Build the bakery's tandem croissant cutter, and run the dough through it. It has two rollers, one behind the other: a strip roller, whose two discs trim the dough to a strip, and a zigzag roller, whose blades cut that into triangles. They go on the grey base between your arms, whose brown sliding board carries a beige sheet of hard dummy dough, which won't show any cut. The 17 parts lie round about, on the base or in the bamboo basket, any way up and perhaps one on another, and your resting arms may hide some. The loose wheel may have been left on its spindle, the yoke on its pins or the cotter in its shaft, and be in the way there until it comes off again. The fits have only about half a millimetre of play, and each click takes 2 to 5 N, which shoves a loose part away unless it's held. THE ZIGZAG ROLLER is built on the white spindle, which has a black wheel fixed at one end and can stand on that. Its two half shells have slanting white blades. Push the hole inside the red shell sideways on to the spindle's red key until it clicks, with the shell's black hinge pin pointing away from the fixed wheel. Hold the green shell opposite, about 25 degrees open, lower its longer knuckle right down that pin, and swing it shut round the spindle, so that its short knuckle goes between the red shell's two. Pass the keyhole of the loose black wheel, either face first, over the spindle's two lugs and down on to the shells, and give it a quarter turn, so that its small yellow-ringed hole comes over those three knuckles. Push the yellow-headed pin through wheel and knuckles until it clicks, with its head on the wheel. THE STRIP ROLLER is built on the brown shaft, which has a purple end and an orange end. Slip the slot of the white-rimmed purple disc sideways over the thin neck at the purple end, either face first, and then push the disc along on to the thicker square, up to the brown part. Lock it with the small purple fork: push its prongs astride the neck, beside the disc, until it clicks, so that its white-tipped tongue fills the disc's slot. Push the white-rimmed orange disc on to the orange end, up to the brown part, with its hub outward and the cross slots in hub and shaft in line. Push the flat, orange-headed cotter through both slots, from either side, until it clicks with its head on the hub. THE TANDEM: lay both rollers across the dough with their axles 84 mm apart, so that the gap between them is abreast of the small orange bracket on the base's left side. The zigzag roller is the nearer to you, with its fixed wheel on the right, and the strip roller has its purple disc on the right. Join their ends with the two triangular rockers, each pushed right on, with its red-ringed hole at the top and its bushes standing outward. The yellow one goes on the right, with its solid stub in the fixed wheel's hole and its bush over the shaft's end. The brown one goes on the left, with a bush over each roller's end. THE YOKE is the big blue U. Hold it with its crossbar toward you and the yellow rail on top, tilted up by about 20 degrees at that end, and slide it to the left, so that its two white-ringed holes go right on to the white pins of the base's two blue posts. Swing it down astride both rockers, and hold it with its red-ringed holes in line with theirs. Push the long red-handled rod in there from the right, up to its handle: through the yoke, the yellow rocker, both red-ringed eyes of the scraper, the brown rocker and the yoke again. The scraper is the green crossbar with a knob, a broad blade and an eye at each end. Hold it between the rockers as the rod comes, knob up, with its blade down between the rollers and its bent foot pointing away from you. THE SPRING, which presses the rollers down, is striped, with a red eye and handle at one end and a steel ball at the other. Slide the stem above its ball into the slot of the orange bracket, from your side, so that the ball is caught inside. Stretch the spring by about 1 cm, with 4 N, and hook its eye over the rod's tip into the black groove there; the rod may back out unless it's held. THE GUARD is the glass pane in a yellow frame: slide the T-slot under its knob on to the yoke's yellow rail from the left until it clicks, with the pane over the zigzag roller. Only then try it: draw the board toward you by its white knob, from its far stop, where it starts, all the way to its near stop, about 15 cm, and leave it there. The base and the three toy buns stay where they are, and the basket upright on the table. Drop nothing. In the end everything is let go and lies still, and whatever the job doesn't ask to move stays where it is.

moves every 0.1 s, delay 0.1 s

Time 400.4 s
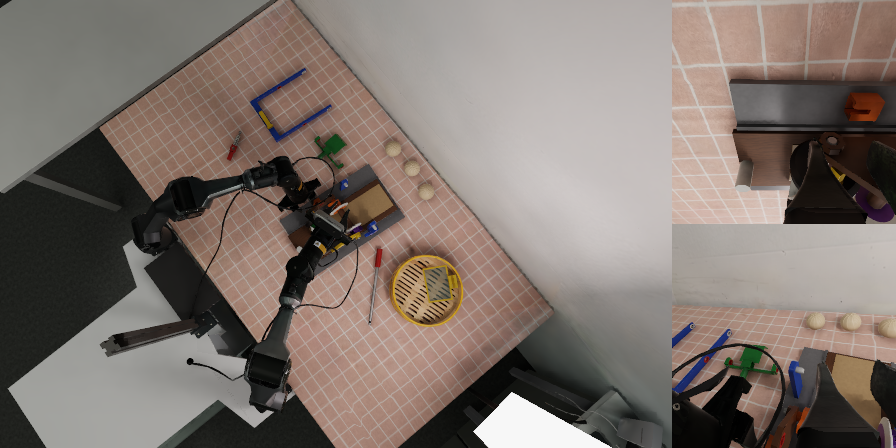C582 R508801310546538581583515446034 L479832315518596478583497555036

R504484515494480496500 L492484506502502497500
R510492508489479495500 L489483508503502497500
R513500501485479495500 L489483509503501497500
R518515490480483497500 L489484509503501496500
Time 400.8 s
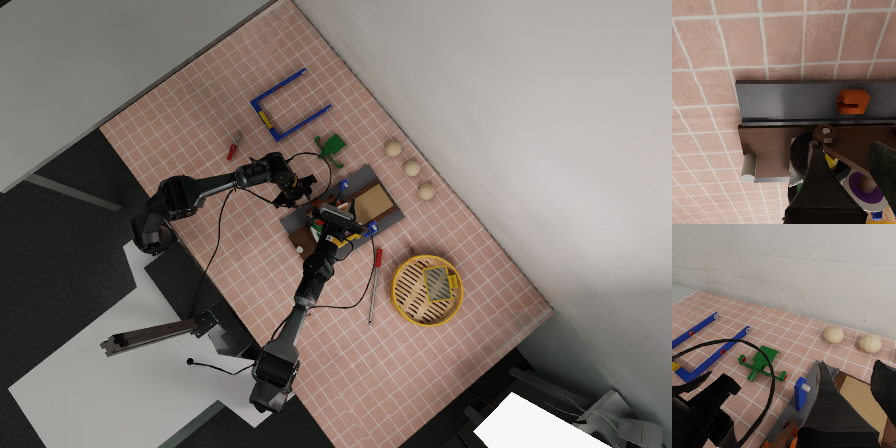C582 R511795314530540587593508464034 L476826317521595479583493555036

R520526483478485498500 L490484510503501496500
R519532478478489500500 L491485509503502496500
R518534476479492501500 L491486508503502496500
R514529479483494501500 L492489506503502497500
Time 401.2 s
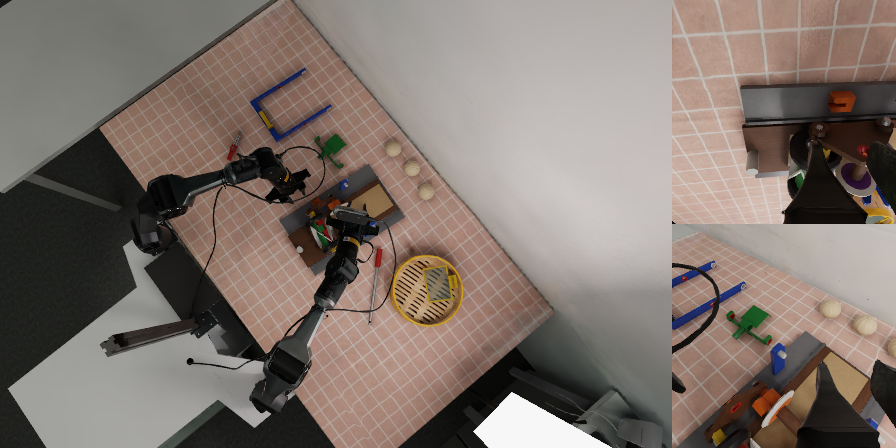C582 R519803309519559579598498478034 L473821320525595482583488554036

R514528477484496502500 L493491506503501497500
R514528475483497503500 L494491506503501497500
R514528474483497503500 L494492506502501497500
R514529472483498504500 L494492506502501498500
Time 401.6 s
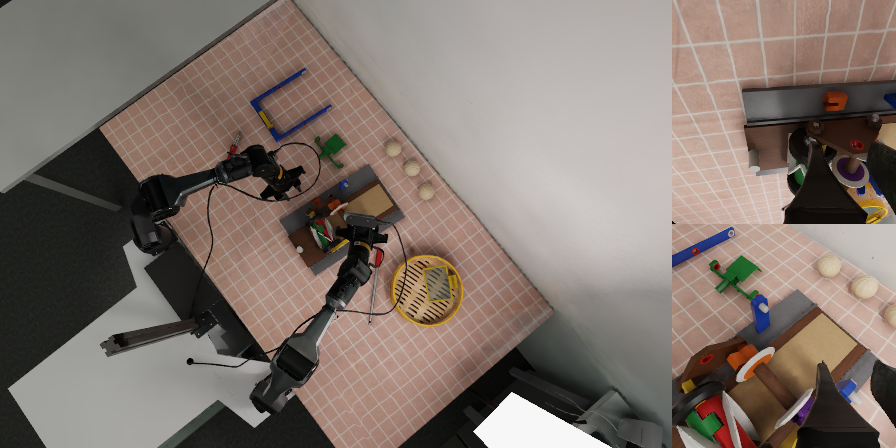C582 R525812301515573567598494484034 L470817322529595484583484554036

R513530470483499504500 L494492505502501498500
R512530469484499504500 L494492504502501498500
R511530467484500505500 L494493504502501498500
R511530467483500505500 L494494504503501498500
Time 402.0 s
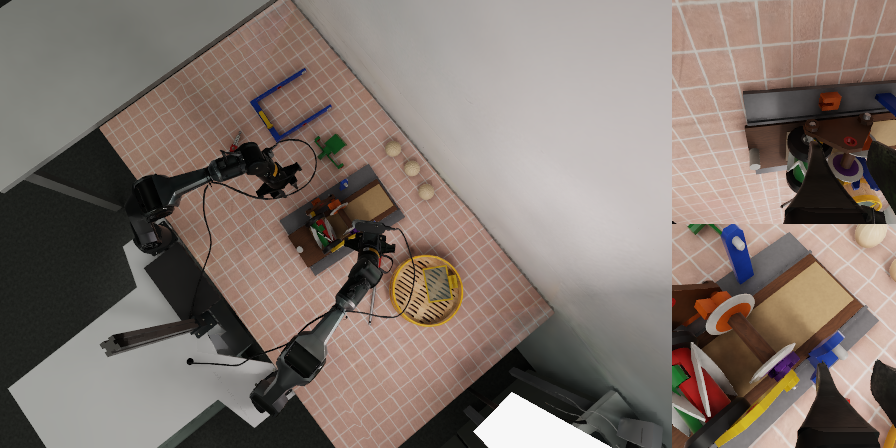C582 R530822292512584553599494486034 L468814323531594486582481553036

R511529466483500506500 L495495504503501498500
R509527466484501506500 L496495504502501498500
R506523469486501506500 L496496503
R504519473488501505500 L497497503502502499500
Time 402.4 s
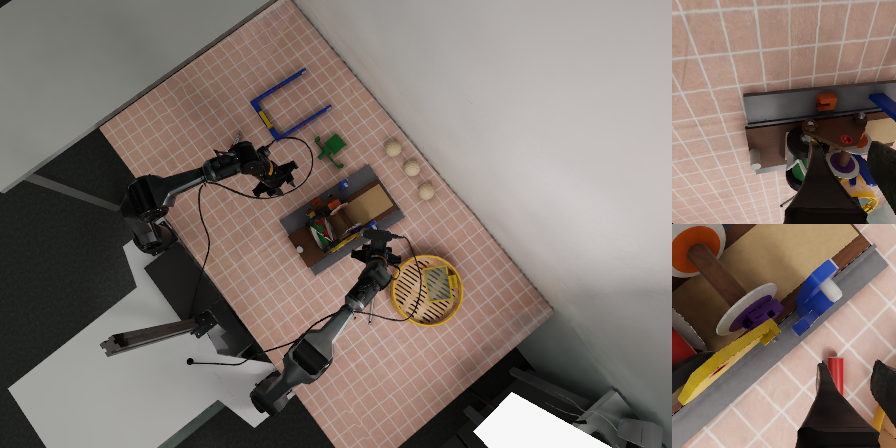C582 R534832281509593537599496486034 L467812324533594488582479553036

R502515478490501504500 L498498502
R501511484492501504500 L499498501
R500509486494501504500 L498499502
R500507488495501504500 L498499502501501499500
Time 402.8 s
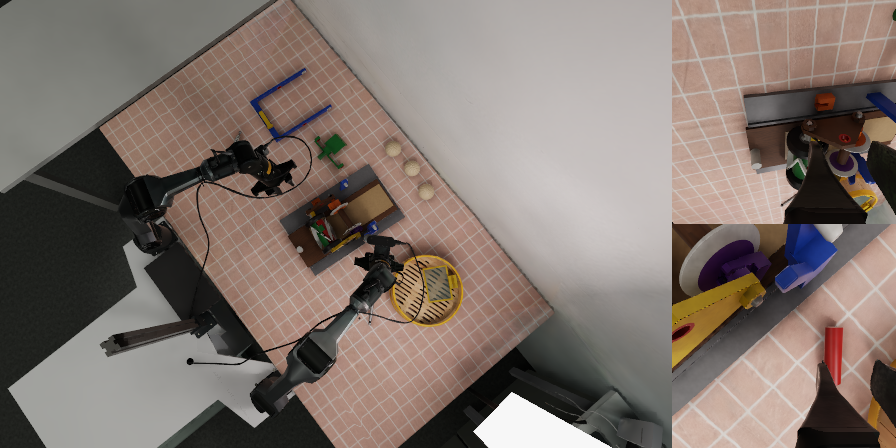C582 R535837275506596527599498486034 L466811325533594488582477552036

R499506489495501503500 L498499502
R499506490495500503500
R499506490496500503500 L499499501
R499505490496501503500
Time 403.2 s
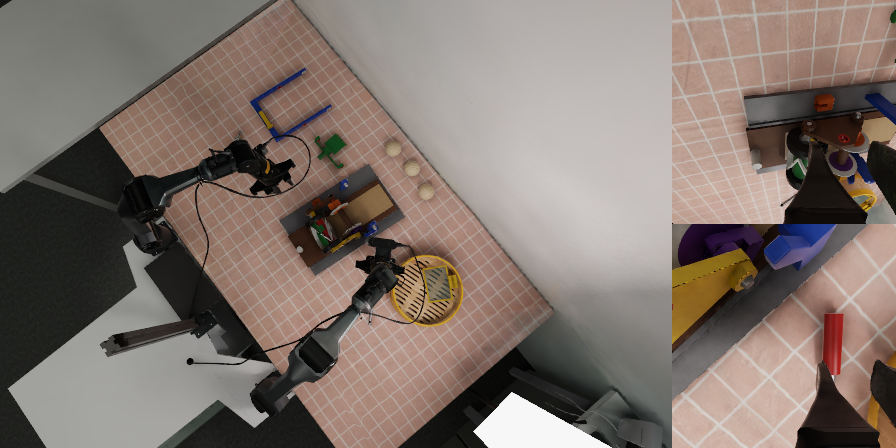C582 R536839272505597523599498486034 L465811325534593488582477552036

R499505491496501503500 L499499501
R497504493497501503500
R497502495498500503500
R497501496
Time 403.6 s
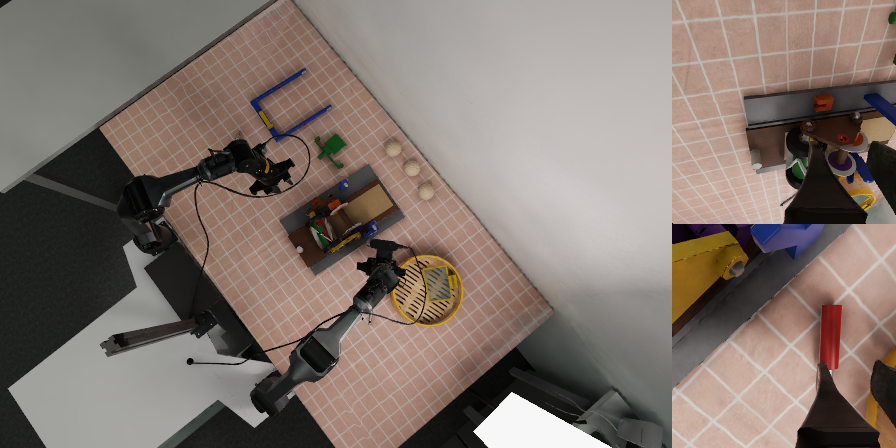C582 R537840270505598521599498485034 L465810325534593489582477552036

R497500497
R497500498
R497500498
R497500499
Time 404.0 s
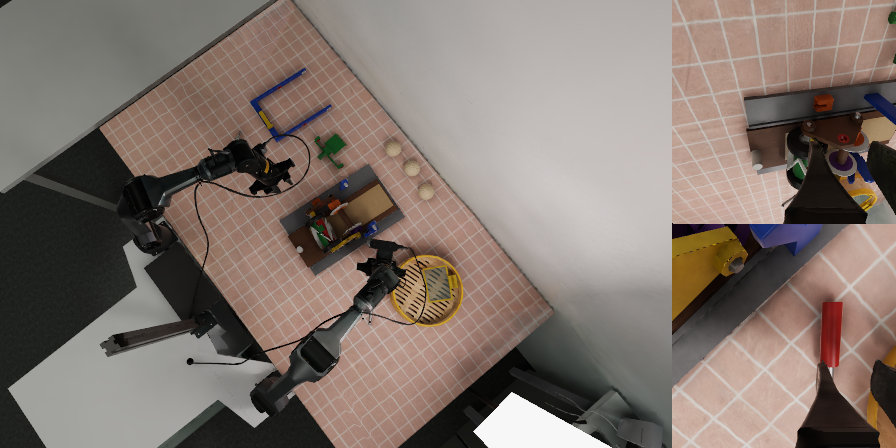C582 R537840269504598520599499485034 L465810326534593489582476551036

hold
hold
hold
hold
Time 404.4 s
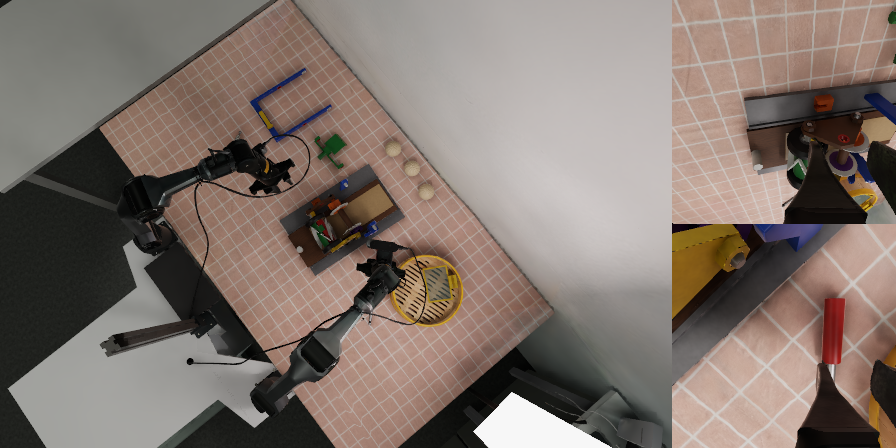C582 R536840269503598519599500485034 L465810326534593489582476551036

R499508501501501501500
R499515502
R499517502
R500518503
R501515504
R501512504
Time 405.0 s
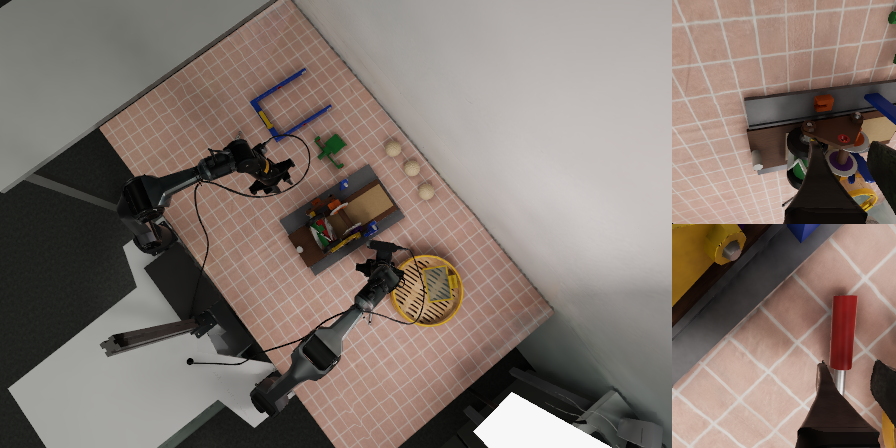C582 R536845269501598518599502484034 L465810326534593489582476551036

R501511504
R500510504
R500510504
R499510505
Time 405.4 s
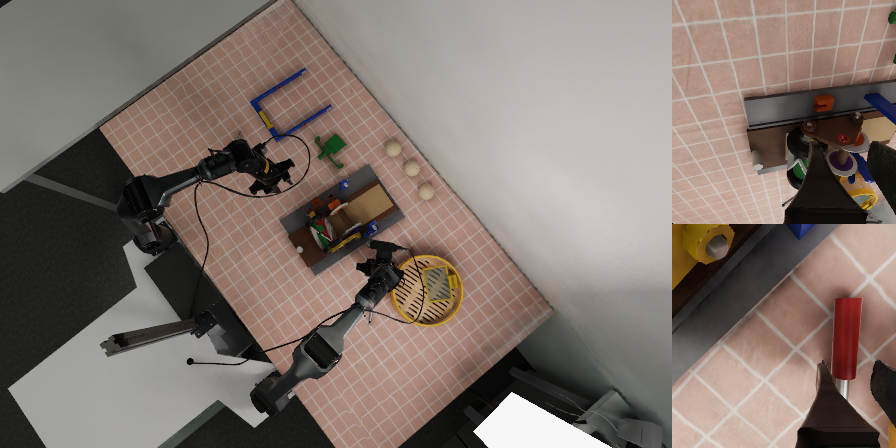C582 R536848269501598518599502484034 L465810326534593489582476551036

R499509504
R499506504
R498504504
R498502504
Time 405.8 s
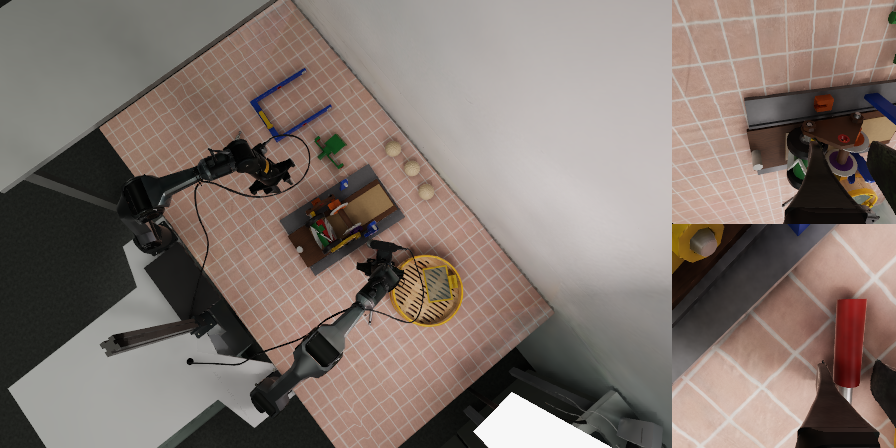C582 R536850270501598518599502484034 L465810326534593489582476551036

R499502503
R499502503
R499502502
R499501502
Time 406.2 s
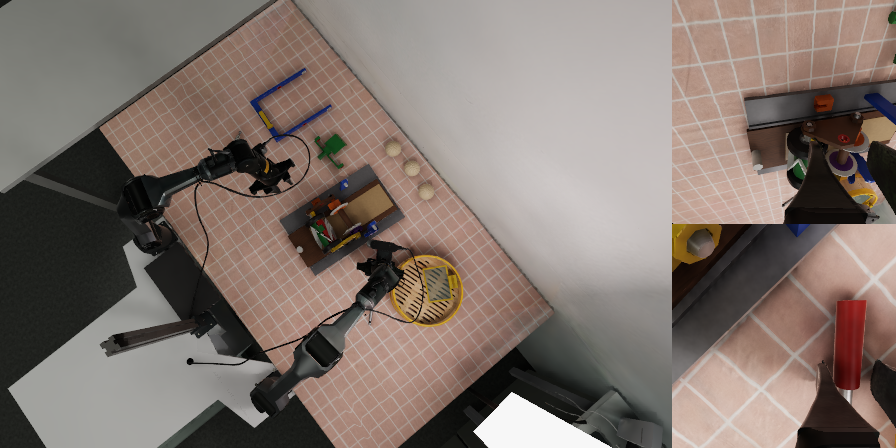C582 R537850270502598519599501483034 L465810326534593489582476551036

hold
hold
R500500500500500500466
R500500500500501500466
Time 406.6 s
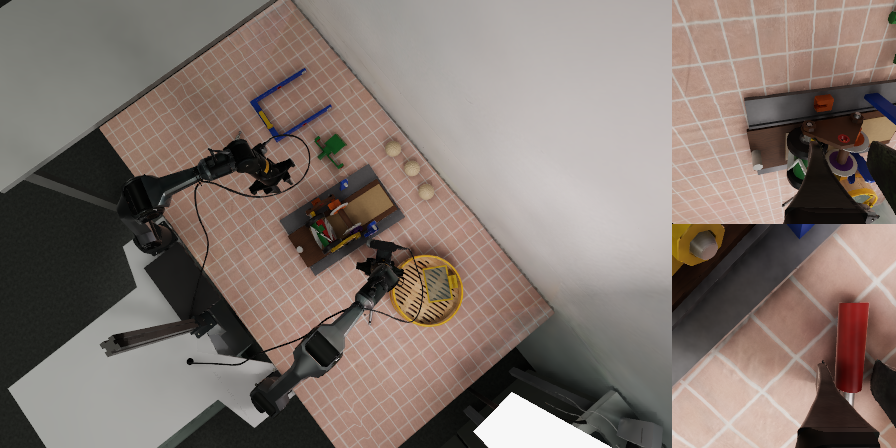C582 R536850270502598519599501484027 L465810326534593489582476551036

R500500500500501500481
R500500500500501500484
R500500500500500500484
R500500500500500500484
R500494500
R500488500
R500479500
R500469500
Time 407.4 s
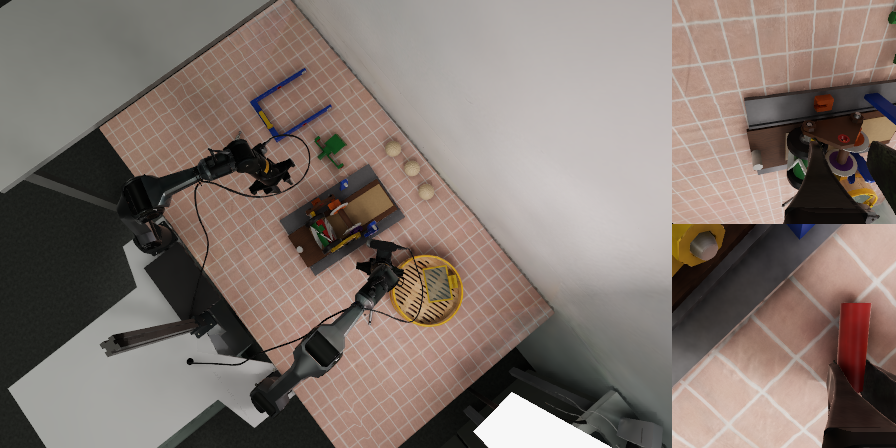C582 R536850270502598519599501484018 L465810326534593489582476551036

R500473499
R500480499
R500489498
R500492498
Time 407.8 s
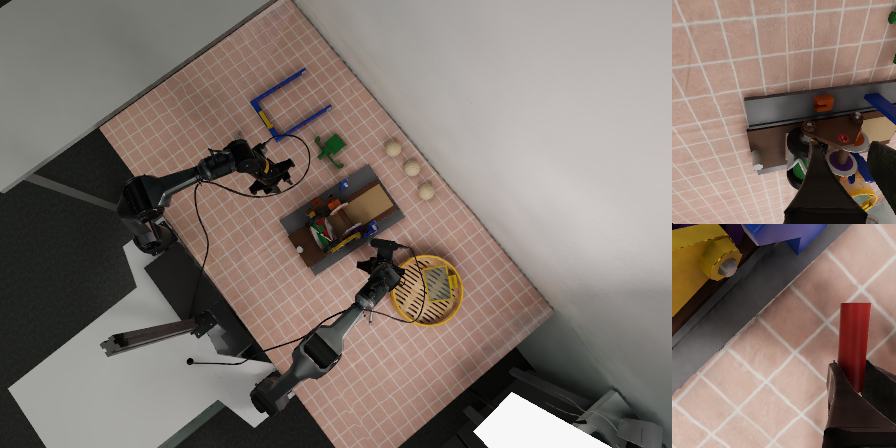C582 R536845271502598520599502484018 L465810326534593489582476551036

R501492499
R501492499
R501492499
R501494499
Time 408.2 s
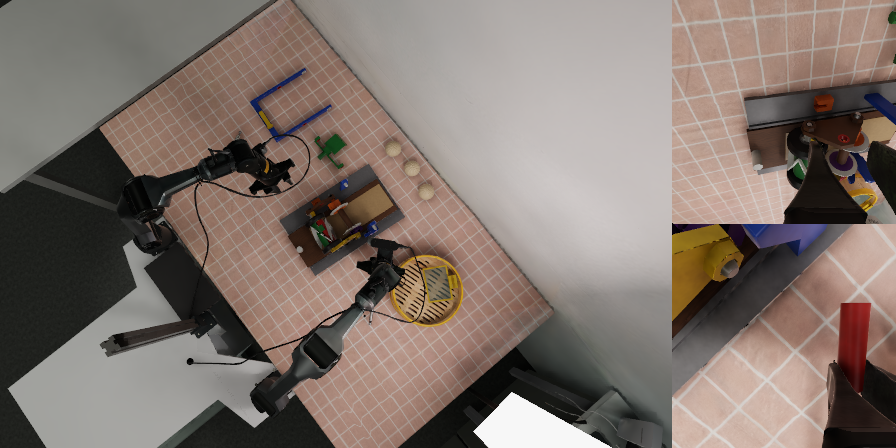C582 R536844271502598520599502484018 L465810326534593489582476551036

R501497499
hold
hold
hold
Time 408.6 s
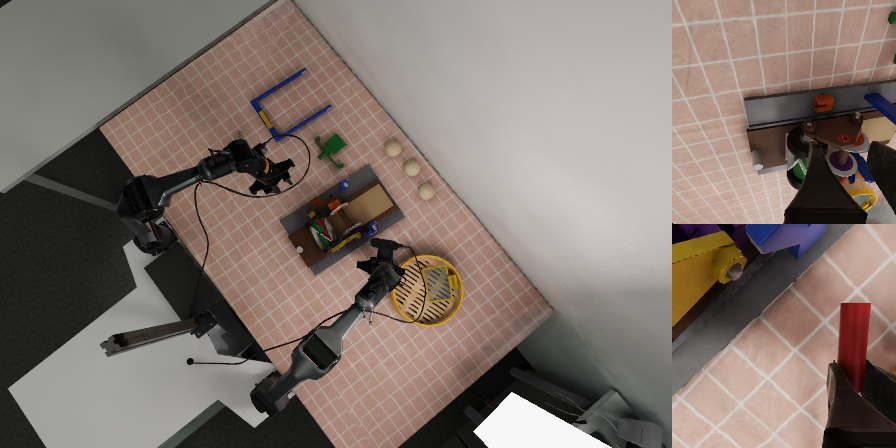C582 R536843271502598520599501484018 L465810326534593489582476551036

R499493496500506501490
R497486492500511503490
R494480488499518504490
R492478484498521506490
R491480481497524507490
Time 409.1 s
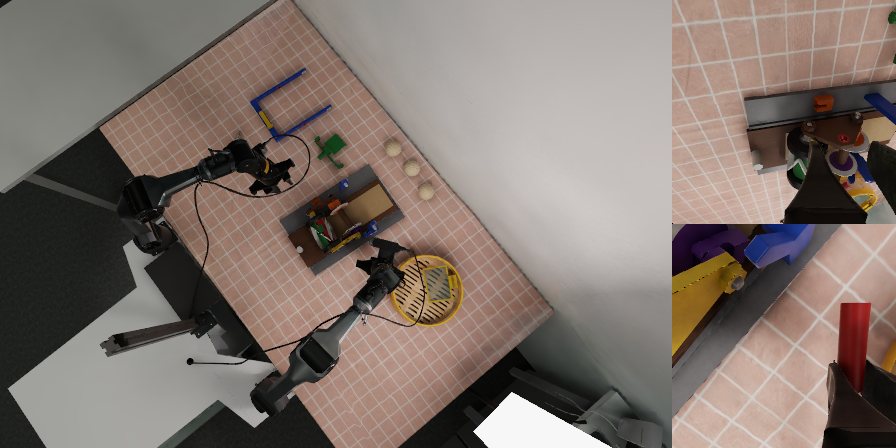C582 R535837269503598520596503472018 L465810326534593489582476551036

R491481481497524507490
R491484481497525506490
R491486481497525505490
R492489482496525504490
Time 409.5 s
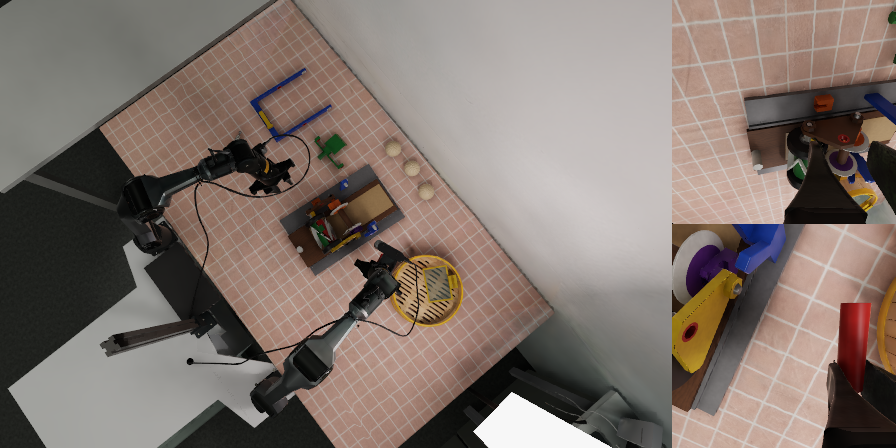C582 R533829265502598518585508447018 L465810326534593489582476551036

R493490484496525504490
R494491488497525502490
R496493490498525501490
R497495492498525500490
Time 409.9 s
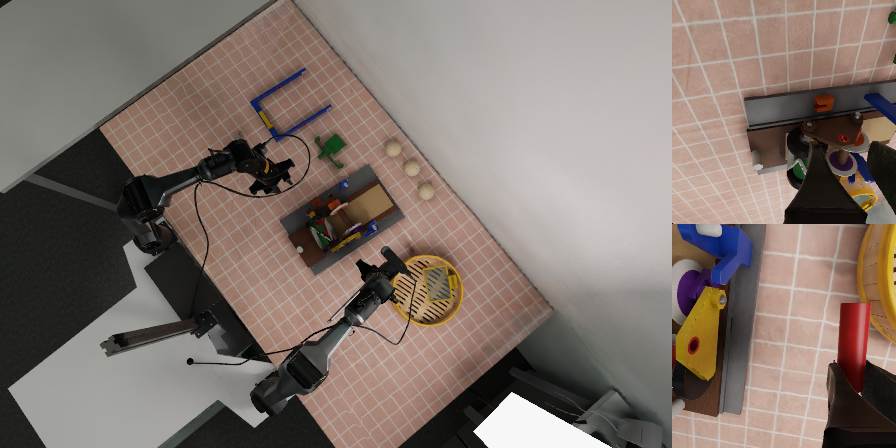C582 R532824260504599514566508425018 L465810326534593489582476551036

R497496493498525500490
R497498493498525500490
R497499493498525499490
R498501492497524499490
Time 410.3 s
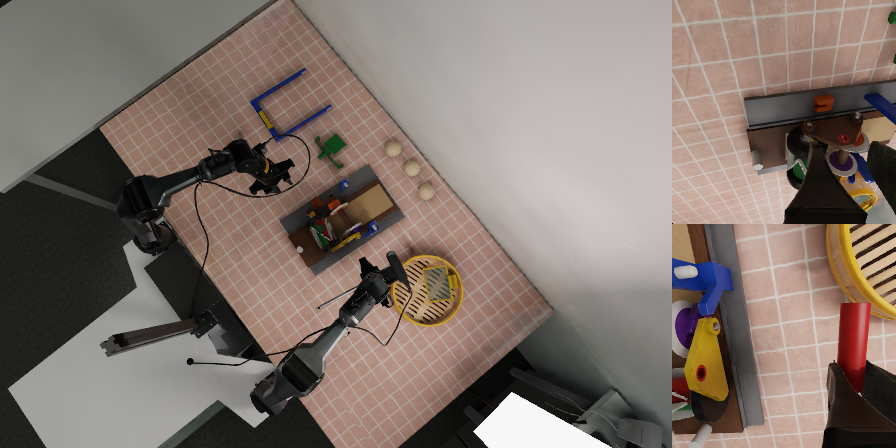C582 R531821259509599511542506410018 L465810326534593489582476551036

R499503492497524499490
R500504492497524498490
R500506491497525498490
R500507490497525498490
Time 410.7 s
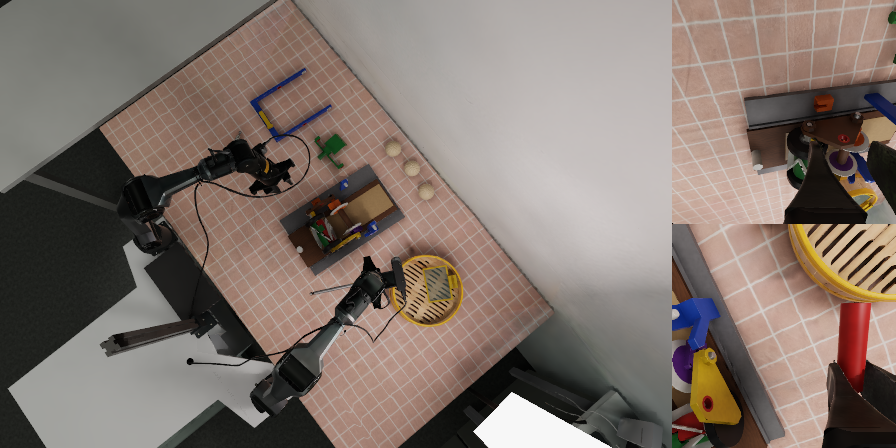C582 R531821257514599506516504401018 L465810326534593489582476551036

R501508490498525498490
R502510488497525498490
R503511488497524498490
R504513486497524497490
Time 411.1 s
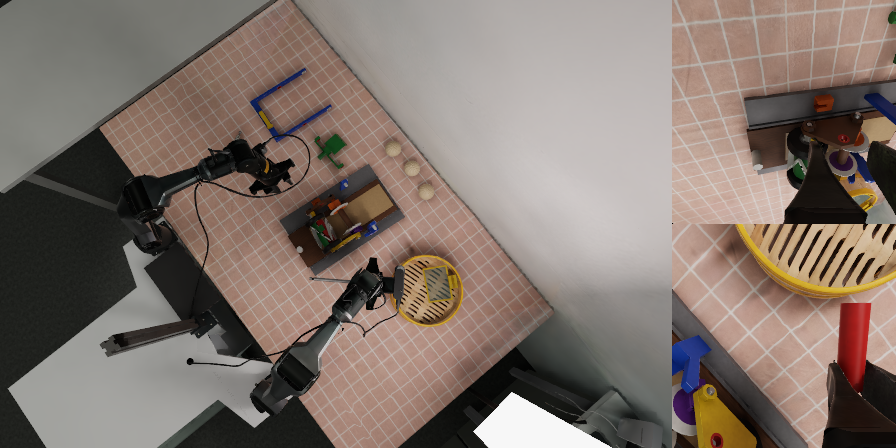C582 R532822254518598500488502401018 L465810326534593489582476551036

R505515485496524498490
R506518483496525498490
R506519482496525499490
R506522478496525499490
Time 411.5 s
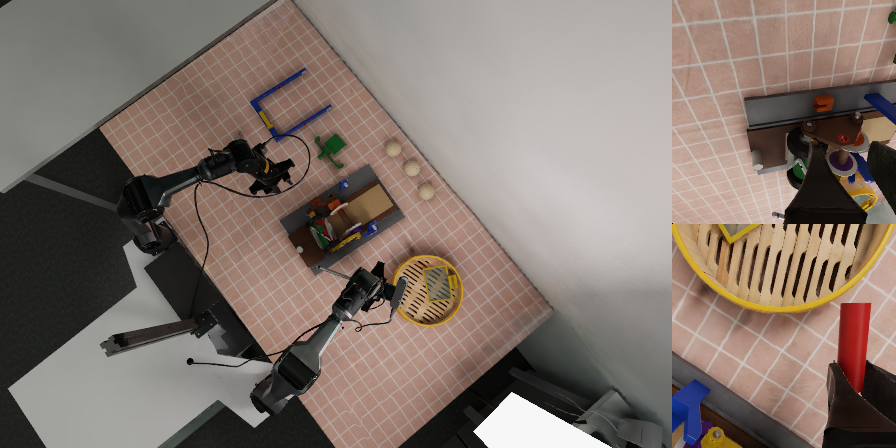C582 R534824250521598493462502408018 L465810326534593489582476551036

R507523475496524500490
R511524472496525500490
R514524472498525499490
R514525471499525499490
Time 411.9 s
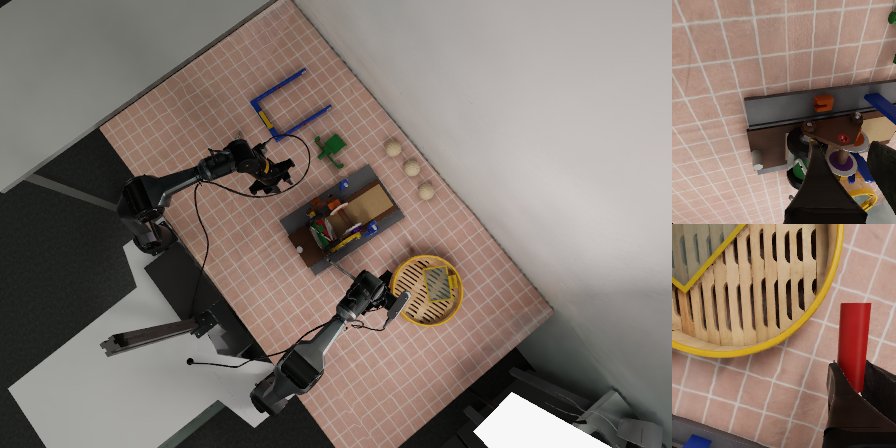C582 R536829244519597485438500422018 L465810326534593489582476551036

R515526470500525499490
R516526468500524500490
R515526466501524500490
R513526462501524502490
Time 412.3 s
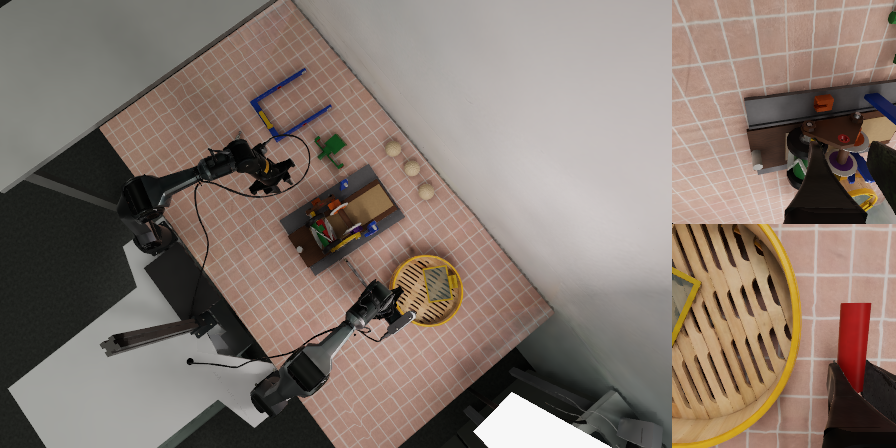C582 R540835234515597480418501442018 L465810326534593489582476551036

R511526463502523502490
R507521474502516502490
R504519478502514503490
R502518481502512503490
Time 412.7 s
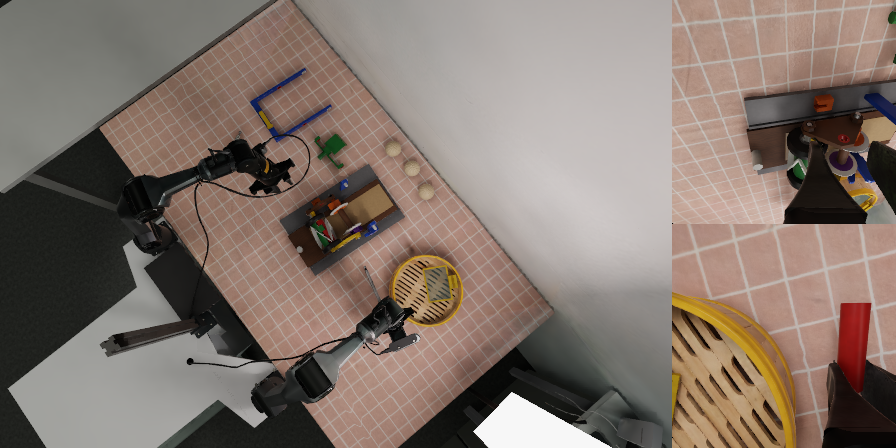C582 R545840223511597479407502463018 L465810326534593489582476551036

R501519481502512504490
R499516487501508503490
R498517492501505503490
R498519495501504502490
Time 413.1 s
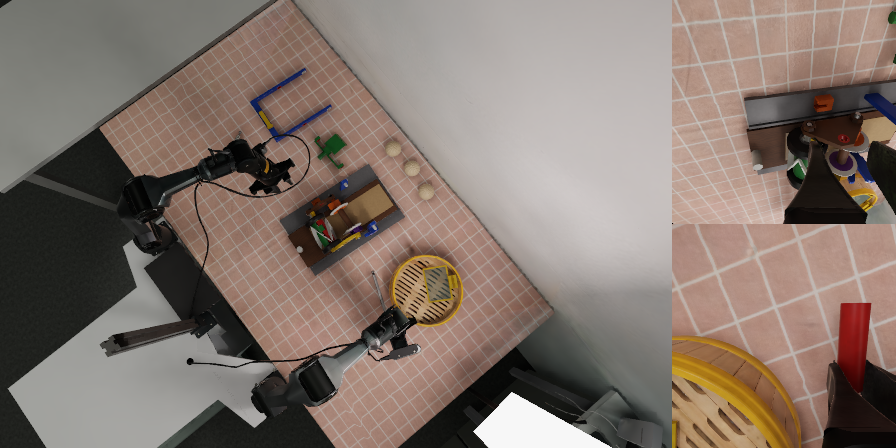C582 R546843218507598480404501473018 L465810326534593489582476551036

R498520495501503502490
R498517496501503502490
R498516497
R497516498
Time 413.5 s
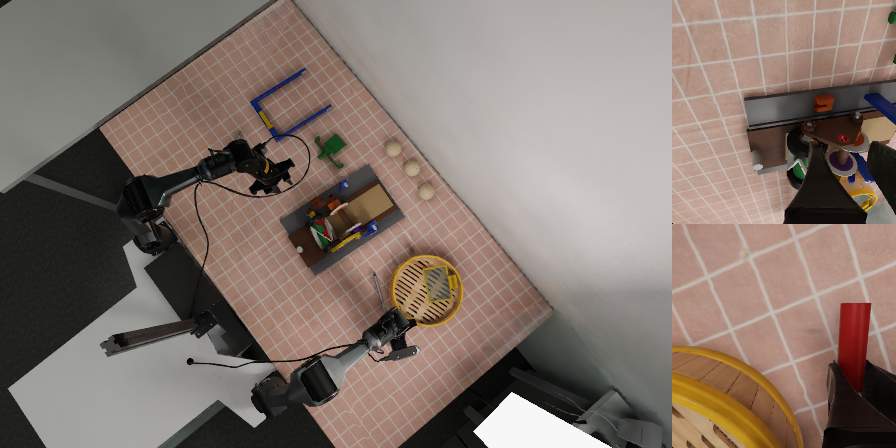C582 R546846217507598480403502475018 L465810326534593489582476551036

R497518498
R497518498
R497515498500501502518
R497512498500501502517
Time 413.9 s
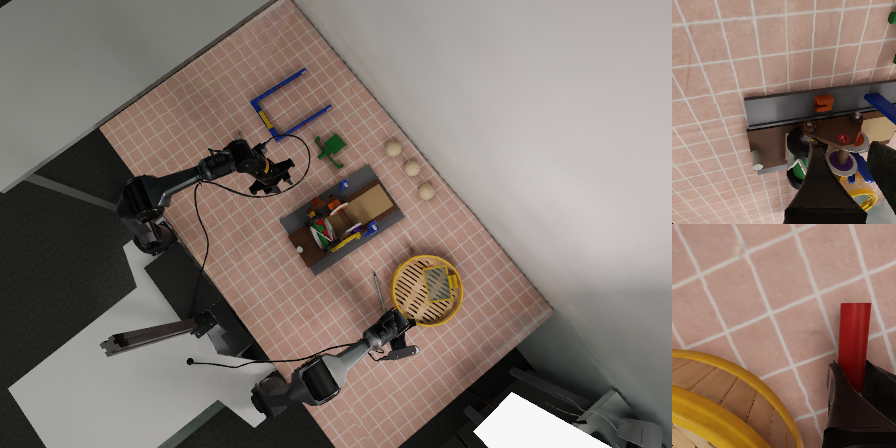C582 R546848217506598481403501475019 L465810326534593489582476551036

R497510498500501502513
R497510498
R497510497
R497508498
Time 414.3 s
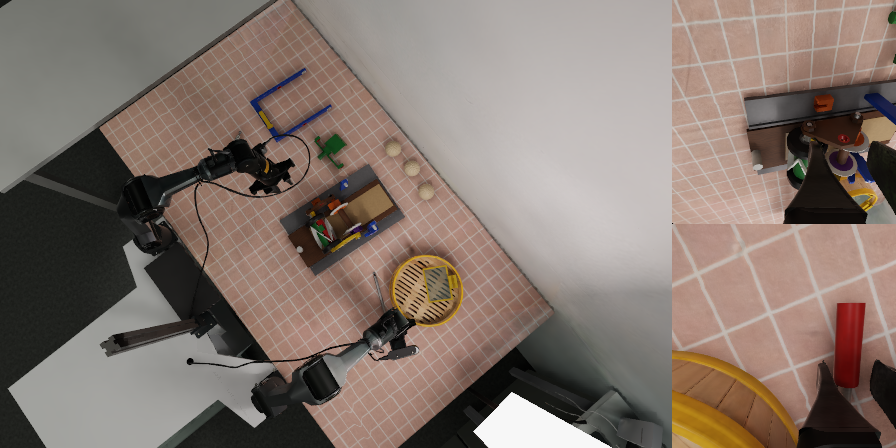C582 R546849217506598481403501475033 L465810326534593489582476551036

R498505498
R499503499
hold
hold
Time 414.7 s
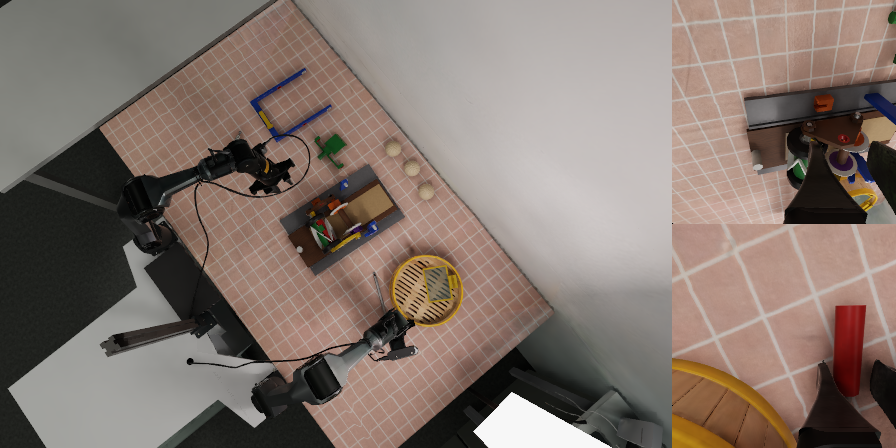C582 R545851216505598481403500476033 L465810326534593489582476551036

hold
hold
R500497501 L503500504502505497488
R500495501 L506501509503510494488
R500492501 L510502515505515490494
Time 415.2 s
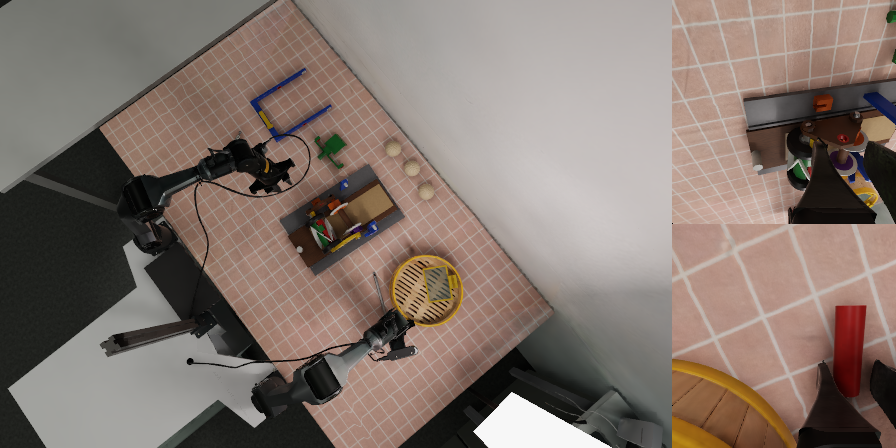C582 R545851216505598481403500476033 L465810326535593489583475549028

R500489502 L512502518506518489500
R499486502 L512505521508520488500
R499484503 L512508523509520488500
R499482503 L511509525510520488500
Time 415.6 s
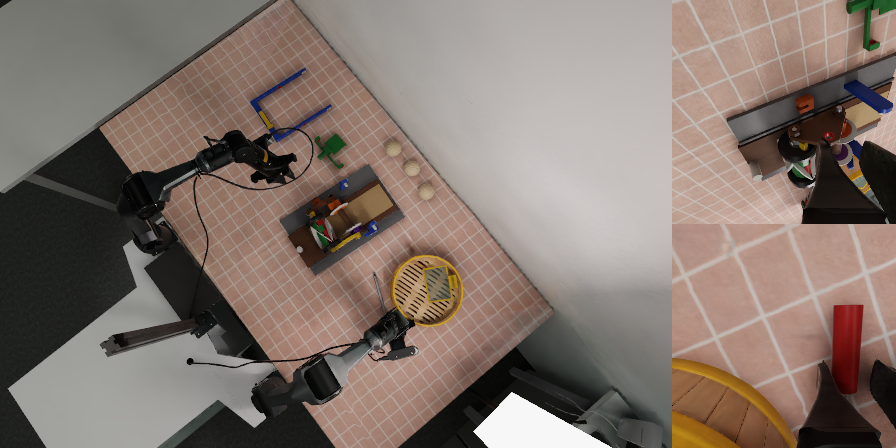C582 R545850216504598481403499477033 L468810332545588487587460530025

R499482504 L511510526511519489500
R499482504 L509511528512518489500
R499482504 L508512530513517489500
R499481504500498499500 L506513533515516488500
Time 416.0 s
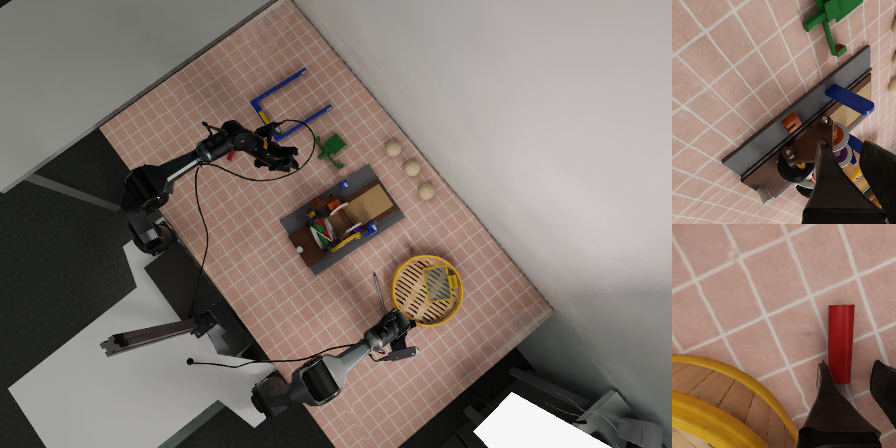C582 R545846216504598481402500478033 L471812341554583487584446506025

R498480504501497498500 L505514534516516489500
R498478504502496497500 L502515536517515490500
R498478503502496497500 L500515538518514490500
R497479502502495497500 L497516540519513491500
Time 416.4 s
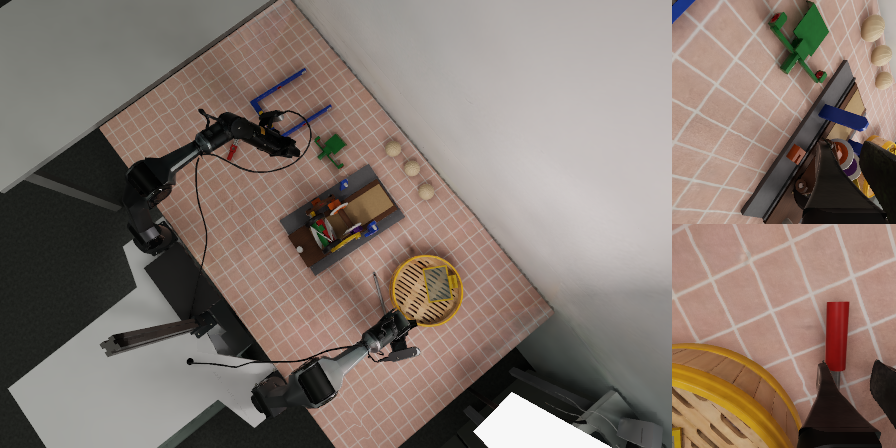C582 R546841217507598482403503476033 L472815353563577491575436482025

R496480501502495497500 L496518541520512492500
R496485501501496498500 L497514528514508495500
R497485502502495497500 L495514528514506496500
R497484502502495497500 L492515532516506496500
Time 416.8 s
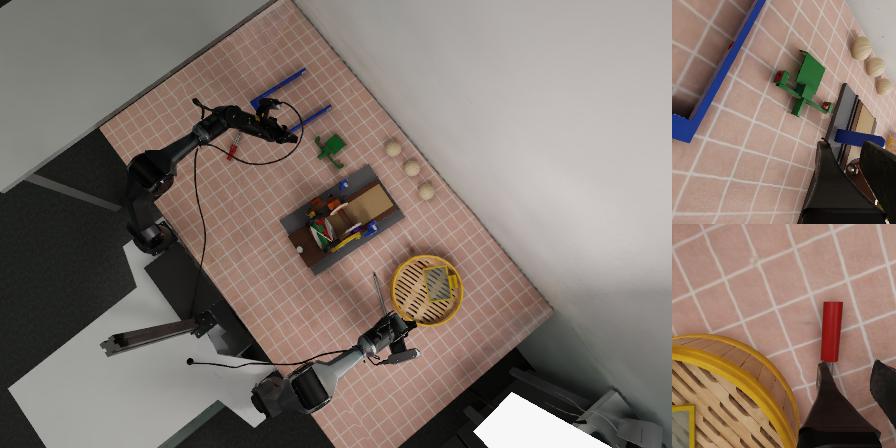C582 R545837217510598484404506473033 L470819365569572498566435461025

R498486503502495497500 L494514526513506497500
R498485503502496497500 L490516529514505498500
R498485503502495496500 L488518532516505498500
R498486503502495496500 L489516528515505499500
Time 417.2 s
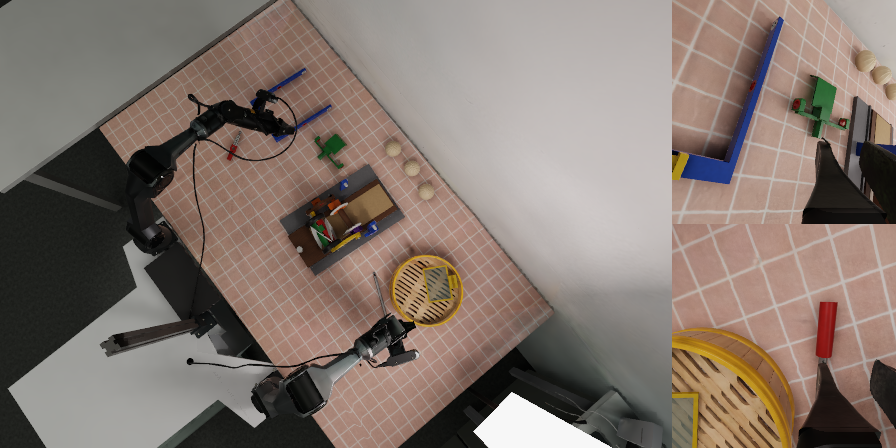C582 R544833217512598486405508471033 L467822374573569505560440447025

R499486503502495496500 L487517530515504500500
R499486502502495496500 L484518532516504501500
R499486502502496496500 L486517528515504501500
R499487502502496496500 L482519529515503502500
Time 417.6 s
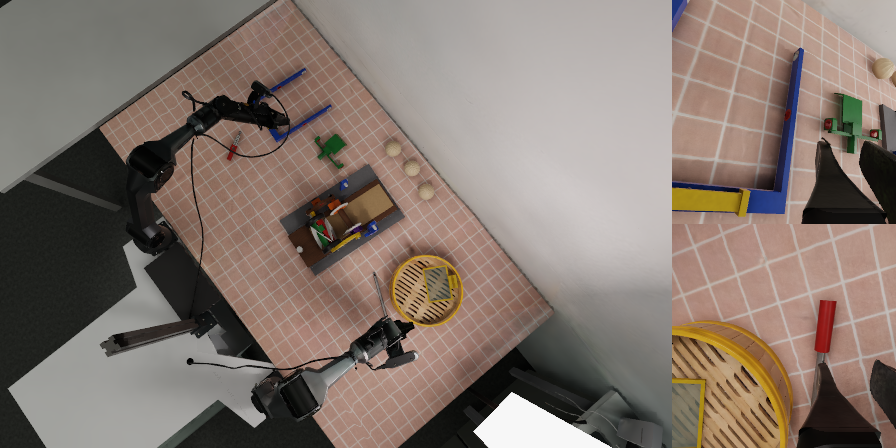C582 R543830217516598488406511468033 L463826384574566514557451434025

R499487503502496496500 L480520530516503503500
R499488503502496497500 L481519528515503503500
R499488502502496497500 L478519529515502504500
R498488502502496497500 L476520529515502505500
